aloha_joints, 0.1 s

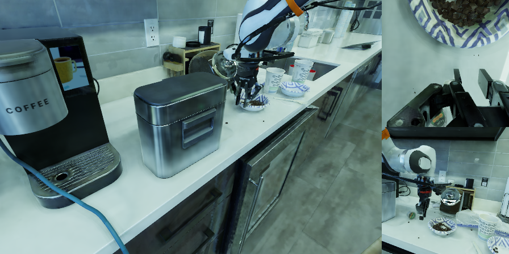R joints 7 22 -1 -111 1 135 -108, 617 60 59, 0 0 -100, -92 -38 0, 30. Camera 85 572 401, 74 -40 -54, -47 -88 2
[0.114, 0.387, -0.017, -1.945, 0.017, 2.349, -1.893, 0.34]

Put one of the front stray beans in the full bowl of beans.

[0.132, 0.396, -0.028, -1.932, 0.018, 2.336, -1.826, 0.34]
